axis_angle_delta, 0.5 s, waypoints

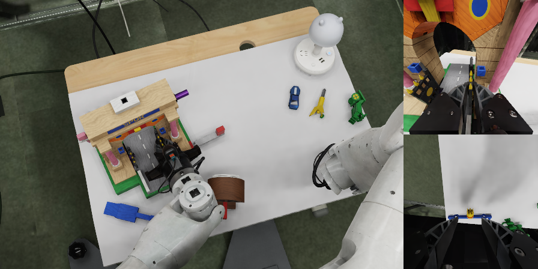R 264 -521 78, 11 -47 -88, 98 21 1, 47. L 458 -27 98, 85 20 -49, 23 -97 1, 6. Camera 83 -37 1230, 31 -8 -95, -26 -96 0

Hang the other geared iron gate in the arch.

right position: 0.0 0.0 0.0; gripper: 4.8
left position: -0.1 0.0 -0.1; rotation: 0.09 -0.02 -1.00 2.1; gripper: 0.0
